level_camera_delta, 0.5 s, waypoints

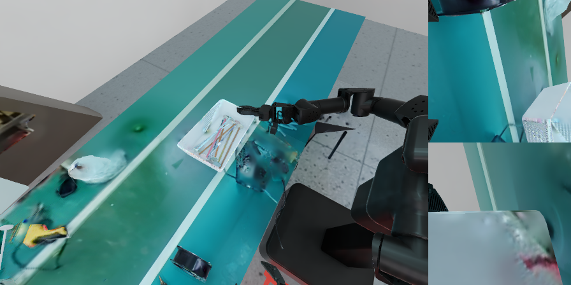R 142 788 692, -85 30 42, -50 -25 -83, 8. L 117 801 -46, -46 56 69, 83 -1 56, 108. Camera 947, 0 86 52, 100 0 0

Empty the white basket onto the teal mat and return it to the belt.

R529491474490500490492
